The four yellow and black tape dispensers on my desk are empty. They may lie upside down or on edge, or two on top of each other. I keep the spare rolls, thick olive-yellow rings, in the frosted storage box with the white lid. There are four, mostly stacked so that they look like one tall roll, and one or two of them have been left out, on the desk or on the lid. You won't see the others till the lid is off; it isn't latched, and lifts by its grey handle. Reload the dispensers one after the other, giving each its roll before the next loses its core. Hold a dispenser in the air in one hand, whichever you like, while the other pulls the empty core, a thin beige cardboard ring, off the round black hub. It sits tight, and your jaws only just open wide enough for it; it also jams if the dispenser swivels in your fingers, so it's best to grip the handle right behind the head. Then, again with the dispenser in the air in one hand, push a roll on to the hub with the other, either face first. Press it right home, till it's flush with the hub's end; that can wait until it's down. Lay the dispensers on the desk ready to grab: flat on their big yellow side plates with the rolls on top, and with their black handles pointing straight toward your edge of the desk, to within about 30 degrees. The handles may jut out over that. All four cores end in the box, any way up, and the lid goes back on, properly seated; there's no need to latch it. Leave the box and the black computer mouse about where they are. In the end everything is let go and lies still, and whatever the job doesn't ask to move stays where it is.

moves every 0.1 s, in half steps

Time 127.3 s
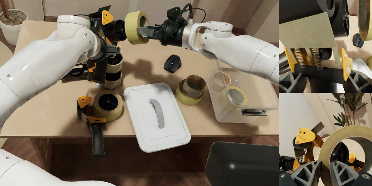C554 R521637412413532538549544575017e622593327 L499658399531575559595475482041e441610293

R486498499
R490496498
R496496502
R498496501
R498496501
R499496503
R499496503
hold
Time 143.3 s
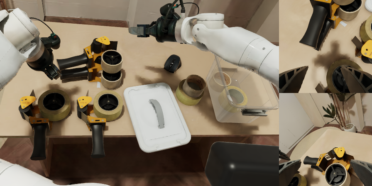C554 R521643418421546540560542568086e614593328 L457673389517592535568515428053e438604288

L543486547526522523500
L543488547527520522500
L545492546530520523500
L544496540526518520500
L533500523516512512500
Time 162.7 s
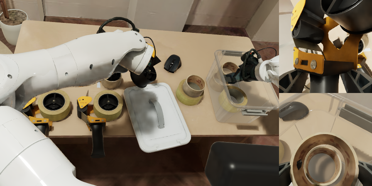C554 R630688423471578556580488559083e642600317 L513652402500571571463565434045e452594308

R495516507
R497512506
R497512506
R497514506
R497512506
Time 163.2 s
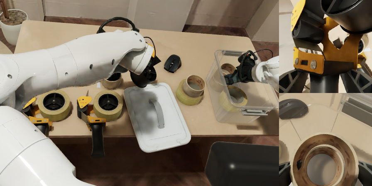C554 R629692424471578556580488559083e640604319 L513652402500571571463565434045e452594308

R497506504500502500514
R497500504
hold
hold
hold
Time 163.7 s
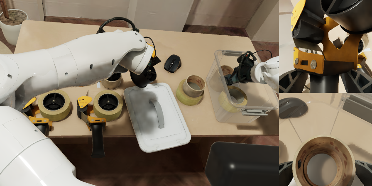C554 R629693424471578556580488558085e640604319 L513652402500571571463565434045e452594308

hold
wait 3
R505472493
R508444485
R516416471
R519406458
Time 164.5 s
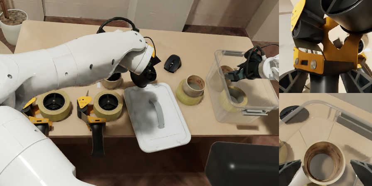C554 R631680420472578556581488558085e646594314 L513652402500571571463565434045e452594308

R523398454498498501460
R521400450498498501460
R507442440485498501462
R491484432470498500481
R489504454477498499492
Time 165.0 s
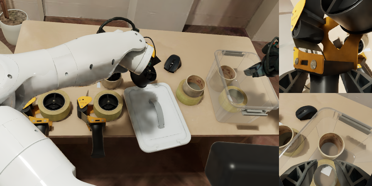C554 R633665407471584545580495559034e654582304 L513652402500571571463565434045e452594308

R491510466483498498500
R493518461481500499500
R490518464481498499500
R492514472484498500500
R498510483491500500500
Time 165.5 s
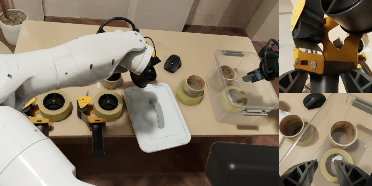C554 R631668399472590533580503560034e652580305 L513652402500571571463565434045e452594308

R501512486493500499500
R499516485491500500500
R497516486491500500500
R500516487490500498500
R500516487490500498500
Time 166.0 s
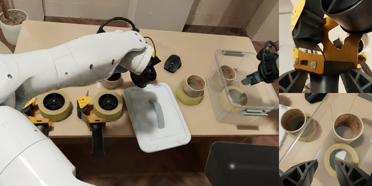C554 R630670396472592527580507560034e651580306 L513652402500571571463565434045e452594308

R499516489493500499500
R502512492
R502506495
R503504496
R501504497
R501504497
R501504497
R501504497
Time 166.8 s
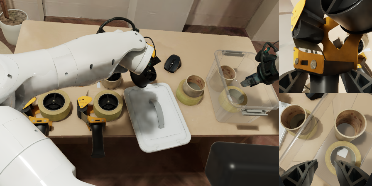C554 R630672395472593525580508560034e650581307 L513652402500571571463565434045e452594308

hold
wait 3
R501528497
R501556497
R500572496
R499572498
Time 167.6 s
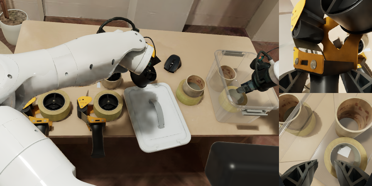C554 R631683395472593524580509560034e650586309 L513652402500571571463565434045e452594308

R500572500
R500566500
R498556501
R499544503
R499536503
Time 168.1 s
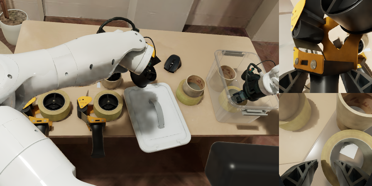C554 R631697394472593524580509560034e648594313 L513652402500571571463565434045e452594308

R499522503
R499516503
R500514504
R499516503
R499514503
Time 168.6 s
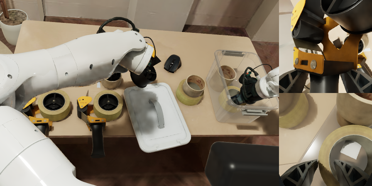C554 R631702394472593524580509560034e646597314 L513652402500571571463565434045e452594308

R499514503
R499514503
R499512503
R497506504500500500467
R498500505500500500467
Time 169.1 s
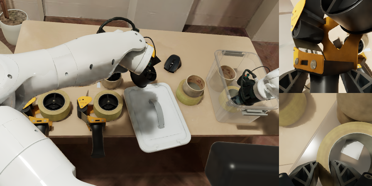C554 R631705394472593524580509560020e646599315 L513652402500571571463565434045e452594308

R497498504500500500481
R498500501500500500482
R498500501500500500482
R498500501500500500482
R502496495
R503494489
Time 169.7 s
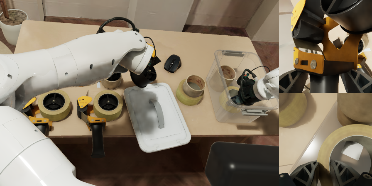C554 R631705394472593524580509560019e646598314 L513652402500571571463565434045e452594308

R508466489
R511438492
R515404494
R516388492
R519380492
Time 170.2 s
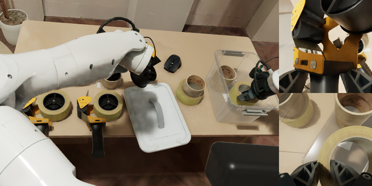C554 R634686390473593523580509559018e652587307 L513652402500571571463565434045e452594308

R519380492
R520382491
R520382491
R485392492506498511490
R451402492508498519490
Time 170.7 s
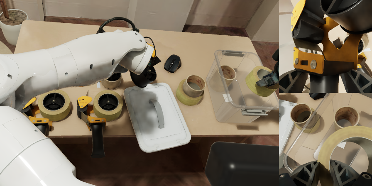C554 R635659387468592524579512560018e656575298 L513652402500571571463565434045e452594308

R432432491505496518490
R427454496504496516490
R427470496503496514490
R456480498504498507490
R453482498505498509490
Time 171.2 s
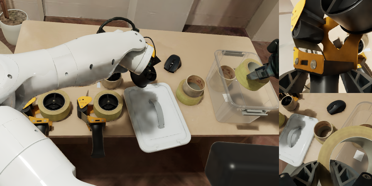C554 R620650386457587525576519562018e657573294 L513652402500571571463565434045e452594308

R440480498504498512490
R423478496503496514490e495490503
R452486499502498508490
R453490498502498508490
R440488498504498512490
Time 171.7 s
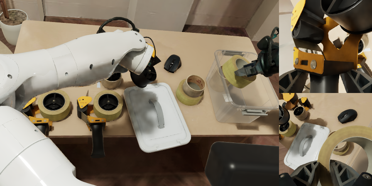C554 R605647385449582526573526563018e657573295 L513652402500571571463565434045e452594308

R423486496503496514490
R451492497502498508490
R451494497502498508490
R437492497504498512490
R423490496505496513490
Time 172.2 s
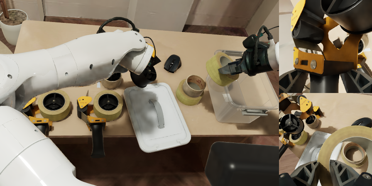C554 R590645384441576527569531565018e656573297 L513652402500571571463565434045e452594308

R451492497503496510490
R450494495503496510490
R437494497502498512490
R422496494502496512490
R449496498502498508490
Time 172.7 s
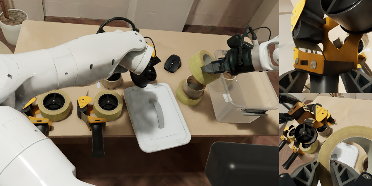C554 R575645383433570526565537567018e654574300 L513652402500571571463565434045e452594308

R450496495503498510490
R437496497504498512490
R423500491503496514490
R450498495503498510490
R452500494502498508490
